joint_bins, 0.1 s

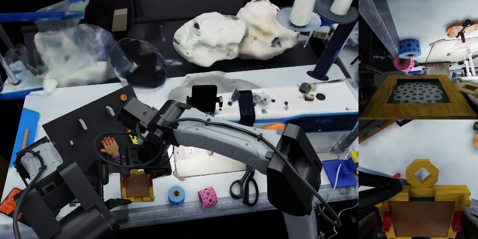R joints 52 114 99 -58 -18 49, 236 173 128, -7 41 -91, 7 -91 -41, 78. L joints 33 96 59 -83 45 -43, 216 210 113, 8 -78 -62, 99 2 11, 82. Camera -95 109 820, 58 -7 -81, -13 -99 0

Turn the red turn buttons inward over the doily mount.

128 128 128 127 128 127 175 128 128 128 128 128 128 175
